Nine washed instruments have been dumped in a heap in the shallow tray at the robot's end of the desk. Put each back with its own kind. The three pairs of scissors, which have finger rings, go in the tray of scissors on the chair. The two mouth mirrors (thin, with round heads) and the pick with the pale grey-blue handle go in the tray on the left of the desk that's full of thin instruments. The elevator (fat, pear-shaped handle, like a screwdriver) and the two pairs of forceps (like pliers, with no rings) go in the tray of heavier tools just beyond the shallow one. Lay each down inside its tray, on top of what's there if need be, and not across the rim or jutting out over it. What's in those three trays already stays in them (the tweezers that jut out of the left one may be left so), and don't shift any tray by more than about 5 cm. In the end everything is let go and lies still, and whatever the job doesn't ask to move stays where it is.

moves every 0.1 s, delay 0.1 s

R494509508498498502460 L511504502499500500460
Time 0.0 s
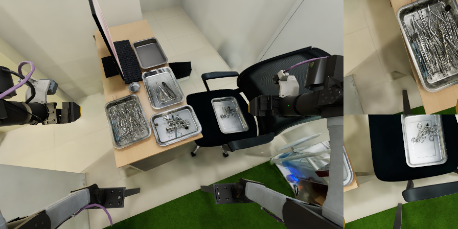C563 R587607312497589546600501504093 L407605304497587549600499507093

R488518516497497504460 L522509504499500500460
R483527525495494508460 L530513506498500500460
R478530530494492511474 L529512506499498500474
R476529532495491513484 L525507507501495501485
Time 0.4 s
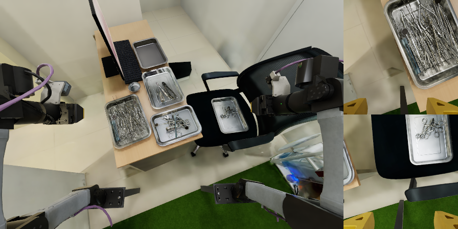C563 R584615317492592539600506507032 L417610305501590544600498501031

R473528532495490515500 L526508508501495501500
R471527531495489516500 L529510509501494501500
R472525529496489516500 L527511509500494500500
R473521527497488516500 L529513511499494500500
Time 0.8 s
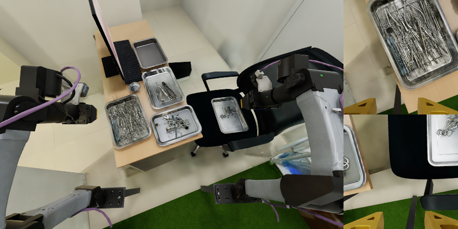C563 R579625325479593531598518512029 L426613306501590543600499500029

R473517527499488516500 L531515513499494500500
R473515527499488516500 L534516513498495501500
R473513528500489515500 L535517512498495501500
R473512527501489514500 L534516513498494500500
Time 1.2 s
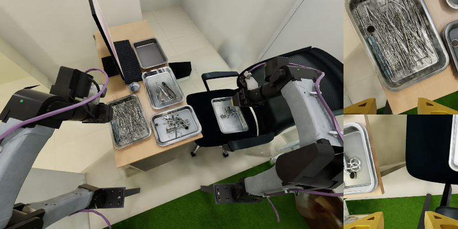C563 R574635332465591522593532517029 L439618309502592539600498499029

R473512526501489514500 L535515513499494500500
R478506520501491512500 L524509511500494500500
R479506519501492511500 L526507512501495500500
R479506518501493511500 L529505513501495500500
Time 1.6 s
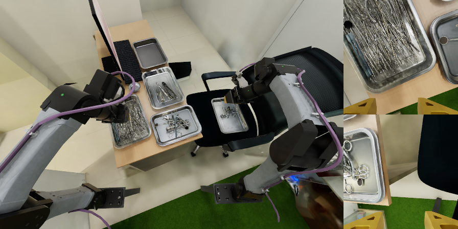C563 R569642340454587516588542523029 L450625310501594533600499500029

R477509520501493511500 L538507514501497499500
R480507516501494509500 L529504513501496499500
R485501510501495507500 L528505513501496499500
R489494506502496506500 L531504513501496499500
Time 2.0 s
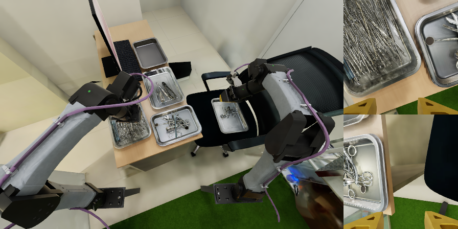C563 R566647344449585513585547525029 L460629313502595530600498499029

R491491505503497505500 L538507514501497500500
R491493503502497505500 L528506511
R492494502501498504500 L527507511501497500500
R492494501501498504500 L529506511500497500500
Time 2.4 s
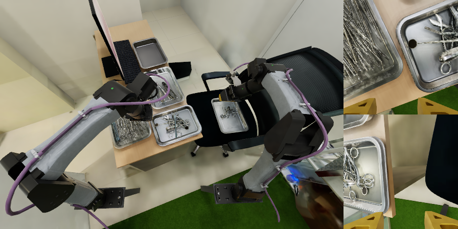C563 R565646345447584514584548527029 L472634315502596528600498500029

R493496501501498503500 L535507513
R494498500500498503500 L538511511499498500500
R496499499 L537513509498498500500
L532510508498497500500
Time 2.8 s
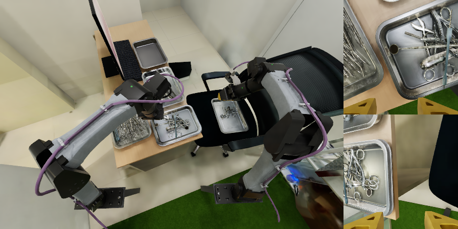C563 R563645346445582514582550529029 L483637318504596527600497499029

L530510506498498501500
L526510503497498501500
L523510501497498501500
L516509498496498502500
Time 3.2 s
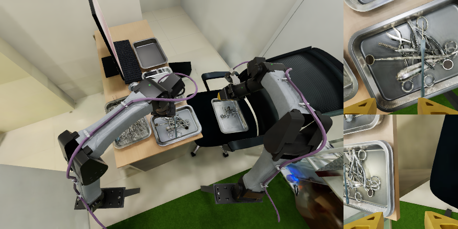C563 R563645346444582514581550529029 L495641323506596528600494499029

L512508496496498503500
L509507495496498503500
L507507494495499503500
L505507494495499503500
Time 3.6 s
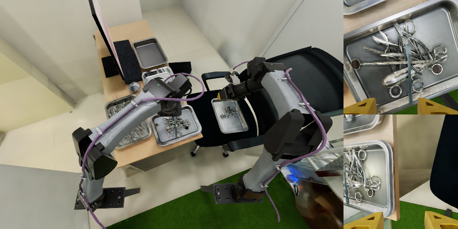C563 R563645346444582514581550529029 L499642324507596527600493499029

L505507494495499503500
L505507493495499503500
L506508492495499503500
L504507492495499503500
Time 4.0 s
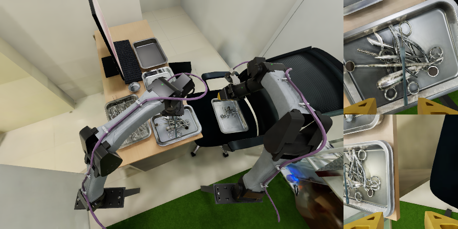C563 R563645346444582514581550529029 L502643325506596527600493499029

L501506491496499503500
L498505492496499503500
L497504492496499503500
L497504492496499503500
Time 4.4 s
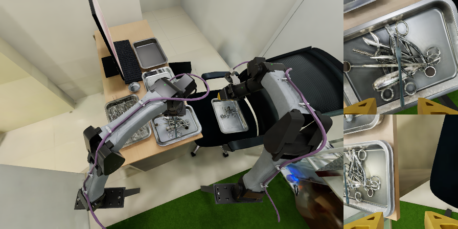C563 R563645346444582514581550529029 L503644325506596526600493500029

L497504492496499503500
L498504493496500503500
L499503495497500502500
L499502497
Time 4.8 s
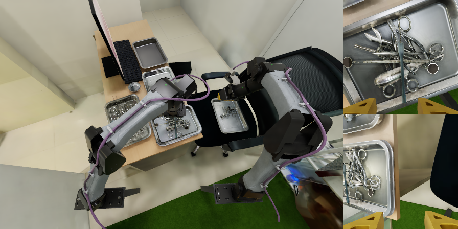C563 R563645345444582514581551529029 L503645323504597524600496500029

L499501498
hold
hold
hold
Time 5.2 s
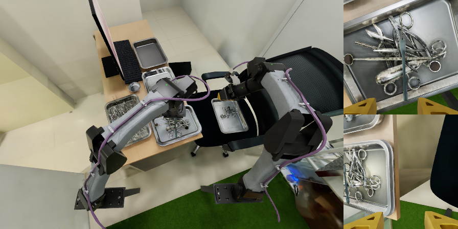C563 R563645345444582514581551529029 L503645323503597523600496500029

L500505505501499498500
L499510508502497497500
L499513510502497496500
L500509513503496494500
L503501516506497492500
L502497518506496492500
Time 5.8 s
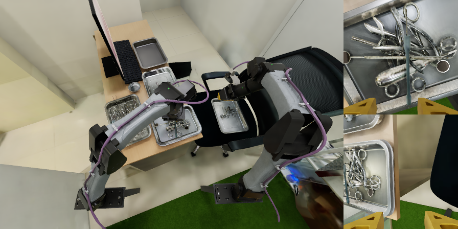C563 R563645345444582514581551529029 L502652322501598519600498502029

L501495518506496492500
L501492518507496491500
L500495517506496492500
L500493514506497493500
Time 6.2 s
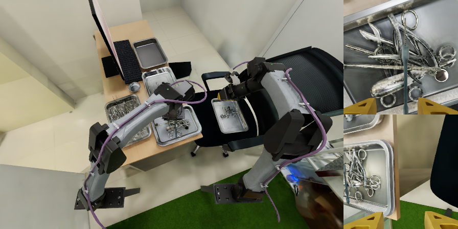C563 R563645345444582514581551529029 L502656324503598519600496504029

L501486514507497492500
L501485512507498493500
L500483511506498494500
L500481511506498494500
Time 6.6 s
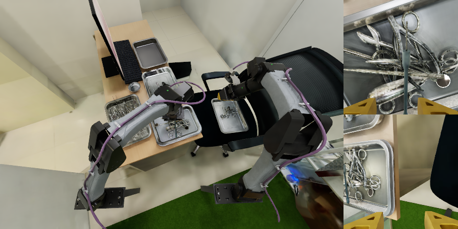C563 R563645345444582514581551529029 L502657325504598520600495505029

L500480511506498494500
L499481509506499495500
L500485506504499496500
L501493502502500498500
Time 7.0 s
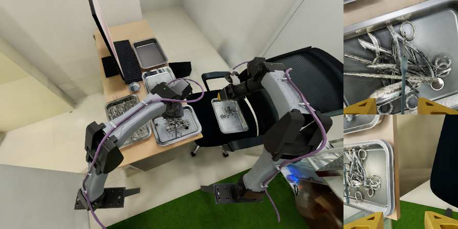C563 R563645345444582514581551529029 L502652327509596525599489506029

L501502500
L500506500
L500505499
L500505499
